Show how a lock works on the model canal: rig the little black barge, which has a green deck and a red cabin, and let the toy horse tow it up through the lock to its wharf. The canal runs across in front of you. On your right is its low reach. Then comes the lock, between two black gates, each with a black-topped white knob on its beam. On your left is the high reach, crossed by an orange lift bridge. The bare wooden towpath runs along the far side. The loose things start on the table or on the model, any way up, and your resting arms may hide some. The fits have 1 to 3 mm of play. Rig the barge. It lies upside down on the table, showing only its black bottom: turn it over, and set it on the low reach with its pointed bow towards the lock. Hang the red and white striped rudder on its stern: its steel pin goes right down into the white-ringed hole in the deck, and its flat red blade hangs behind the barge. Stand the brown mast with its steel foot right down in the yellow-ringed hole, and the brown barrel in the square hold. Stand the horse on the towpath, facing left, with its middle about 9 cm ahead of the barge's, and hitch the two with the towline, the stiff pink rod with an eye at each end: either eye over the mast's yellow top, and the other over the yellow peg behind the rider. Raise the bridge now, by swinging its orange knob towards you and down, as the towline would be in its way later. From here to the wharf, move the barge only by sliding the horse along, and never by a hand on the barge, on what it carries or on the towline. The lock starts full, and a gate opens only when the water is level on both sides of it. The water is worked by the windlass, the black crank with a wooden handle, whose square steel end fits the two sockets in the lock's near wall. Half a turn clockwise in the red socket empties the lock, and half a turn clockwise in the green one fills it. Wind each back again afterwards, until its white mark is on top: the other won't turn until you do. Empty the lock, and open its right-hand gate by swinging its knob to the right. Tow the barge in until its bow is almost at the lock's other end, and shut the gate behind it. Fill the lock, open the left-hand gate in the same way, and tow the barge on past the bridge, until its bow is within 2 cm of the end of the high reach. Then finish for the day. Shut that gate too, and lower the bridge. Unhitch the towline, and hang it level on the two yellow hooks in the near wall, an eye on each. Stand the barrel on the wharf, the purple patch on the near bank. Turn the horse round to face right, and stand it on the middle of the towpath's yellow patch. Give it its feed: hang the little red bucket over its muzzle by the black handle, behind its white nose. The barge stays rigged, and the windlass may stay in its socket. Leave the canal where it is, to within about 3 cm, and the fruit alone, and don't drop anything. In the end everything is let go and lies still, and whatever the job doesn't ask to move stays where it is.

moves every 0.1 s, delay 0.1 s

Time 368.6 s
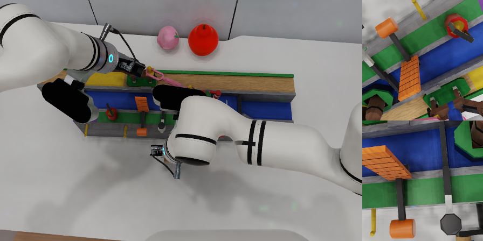C568 R489683302484597519598517494016e551586274 L474652346528586543416500555018e413582274

R500505501
R500506501
R501508501
R501507501
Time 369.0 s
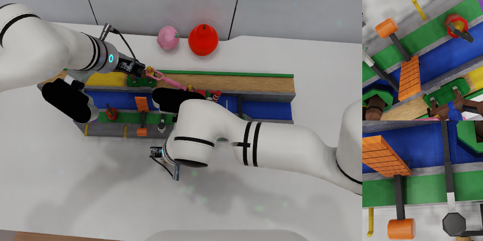C568 R489685302484597519598517494016e550585274 L474652346528586543416500555018e413582274

R501504501
R502503501e501497502
R502503501e501497502
R502502501
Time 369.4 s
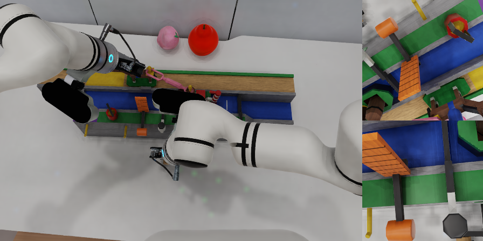C568 R489686302484597519598517494016e549585273 L474652346528586543416500555018e413582274

R502502501
R502502501
R502502501
R502502501
R502502501500499500515
R502502501500499500515
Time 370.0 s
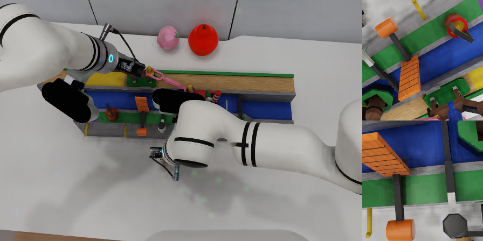C568 R488686302484597519598517495019e549585274 L474652346528586543416500555018e413582274

R502502500500501500511
hold
hold
hold
